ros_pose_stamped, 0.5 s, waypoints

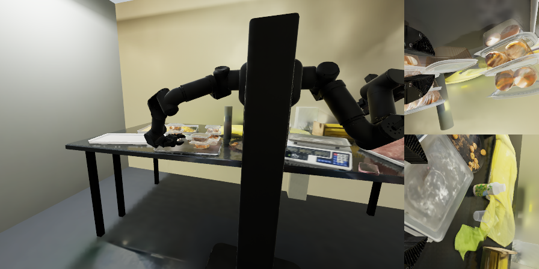R 269 -440 287, 75 33 -57, 38 -92 -3, 105. L 257 576 67, 97 -19 -14, 8 -28 96, 29. Camera -950 10 391, 93 32 -21, 32 -95 1
right_pose: {position: {x: 0.2688, y: -0.4395, z: 0.2873}, orientation: {x: -0.869, y: -0.166, z: -0.454, w: 0.103}}
right_gripper: {position: 0.1052}
left_pose: {position: {x: 0.2567, y: 0.5764, z: 0.0674}, orientation: {x: 0.639, y: 0.402, z: 0.480, w: 0.447}}
left_gripper: {position: 0.0294}

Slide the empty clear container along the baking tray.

left_pose: {position: {x: 0.2710, y: 0.5738, z: 0.0613}, orientation: {x: 0.602, y: 0.449, z: 0.441, w: 0.491}}
left_gripper: {position: 0.0276}
